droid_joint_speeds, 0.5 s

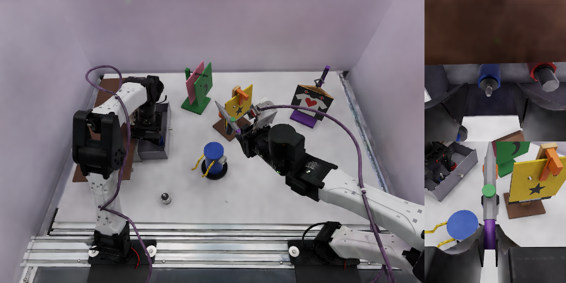R joints 46 63 42 7 12 3, 283 -56 225, 81 54 -24, 56 -83 0, 13. L joints -10 120 98 -70 -14 -103, 396 240 56, 0 24 -97, 100 5 1, 60. Camera -133 7 827, 54 2 -84, 1 -100 -3

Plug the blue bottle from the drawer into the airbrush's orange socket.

[0.00, 0.00, 0.00, 0.00, 0.00, 0.00, 1.00, 0.01, 0.02, -0.01, 0.01, 0.01, 0.01, 0.77]
